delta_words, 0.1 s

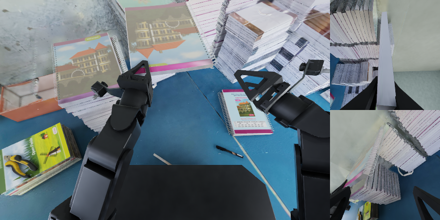R 205 291 251, -56 16 82, 61 74 27, 99. L -53 280 289, 18 -5 98, 0 -100 -5, 17. Base. Camera 784, 0 87 49, 100 0 0

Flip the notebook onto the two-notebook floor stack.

R left 3 down 3 away 1 tipnear 1 cw 1 tipleft 2 open 1 L right 0 tipaway 0 close 17 B500500500
